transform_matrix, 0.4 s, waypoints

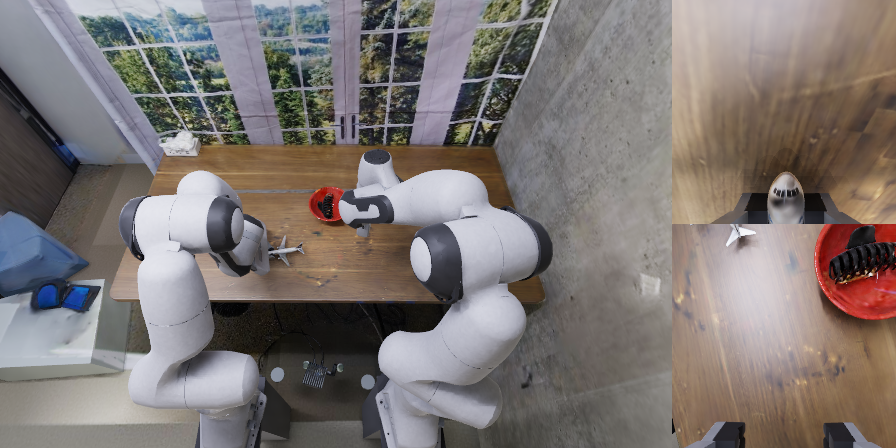R 508 -147 190, 0 1 -100, 97 -26 0, 42. L 474 186 18, 9 -52 -85, 99 17 0, 16. Camera -132 -32 1125, 55 -1 -83, -1 -100 1
right matrix: 0.256 0.967 0.005 0.508 0.967 -0.256 0.006 -0.147 0.007 0.003 -1.000 0.190; gripper: 0.042
left matrix: -0.147 0.985 0.088 0.474 0.836 0.171 -0.521 0.186 -0.528 -0.003 -0.849 0.018; gripper: 0.016

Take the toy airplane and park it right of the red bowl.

right matrix: 0.256 0.967 0.006 0.508 0.967 -0.256 0.006 -0.147 0.007 0.004 -1.000 0.189
left matrix: -0.139 0.986 0.089 0.475 0.836 0.165 -0.523 0.186 -0.531 0.002 -0.848 0.055; gripper: 0.011
